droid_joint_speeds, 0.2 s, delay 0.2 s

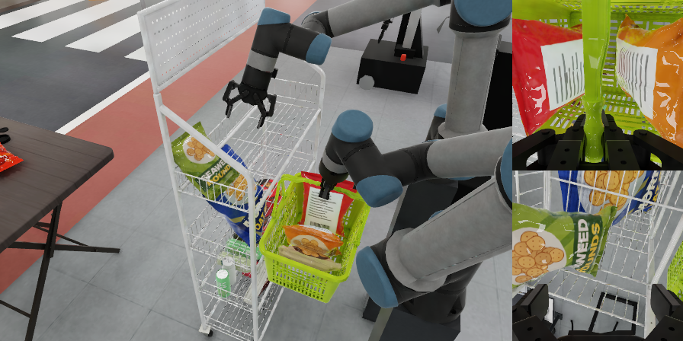R joints -172 -78 102 -127 -73 88, 565 32 1101, 19 32 -93, -96 -16 -24, 85. L joints -225 -113 154 -151 -95 -228, 296 107 987, 17 -31 -94, 0 95 -31, 5. Camera 186 848 1649, 30 -72 -63, -92 -38 0

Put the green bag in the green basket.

[0.05, 0.51, -0.60, 0.01, -0.03, 0.40, 0.00, 0.00, 0.00, 0.00, 0.00, 0.00, 0.00, 1.00]
